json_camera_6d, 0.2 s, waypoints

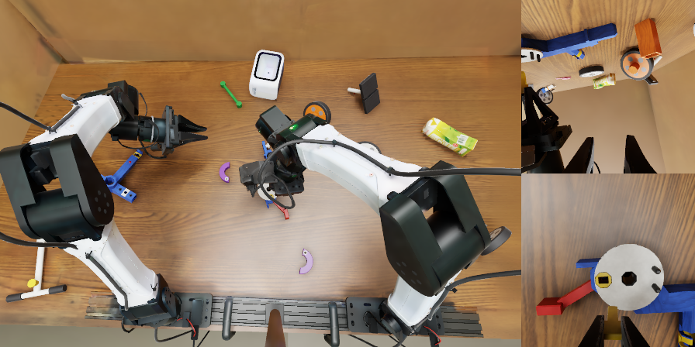R 39 31 709, -17 40 90, -19 -91 37, 12. L -146 -97 700, 89 3 46, -6 -98 20, 17. Camera 748, -5 -38 -92
{"right": {"position": [0.039, 0.031, 0.709], "rotation": [-0.968, 0.107, -0.226, -0.187, -0.908, 0.374], "gripper": 0.012}, "left": {"position": [-0.146, -0.097, 0.700], "rotation": [-0.460, 0.204, 0.864, -0.065, -0.978, 0.196], "gripper": 0.017}}

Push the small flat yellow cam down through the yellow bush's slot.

{"right": {"position": [0.033, 0.038, 0.712], "rotation": [-0.960, 0.108, -0.259, -0.205, -0.901, 0.383], "gripper": 0.000}, "left": {"position": [-0.146, -0.097, 0.700], "rotation": [-0.460, 0.206, 0.864, -0.065, -0.978, 0.199], "gripper": 0.017}}
